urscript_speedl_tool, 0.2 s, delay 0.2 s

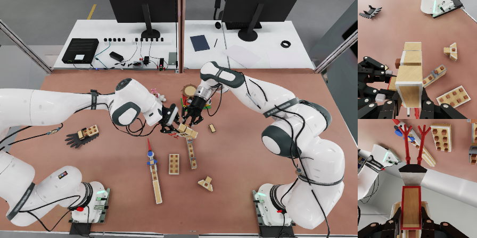R 30 769 336, -49 31 -82, 84 42 -35, 32. L -9 726 307, 57 81 -16, -42 12 -90, 32. Camera 1046, -1 90 44, 100 1 0

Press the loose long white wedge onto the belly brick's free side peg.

speedl(in_tool([-0.001, -0.002, -0.001, 0.00, 0.00, 0.00]), a=5) # right
rq_move(254) # right
speedl(in_tool([0.001, 0.000, -0.002, 0.00, 0.00, 0.00]), a=5) # left
rq_move(254) # left
